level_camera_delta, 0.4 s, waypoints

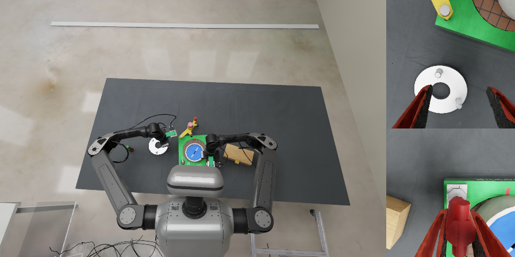R 97 1099 229, 0 98 -21, -100 -1 -4, 22. L -175 1084 340, 16 99 6, 34 0 -94, 59. Camera 1225, 0 93 37, 100 0 0

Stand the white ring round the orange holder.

R500503500499501500514 L501500500500500500501
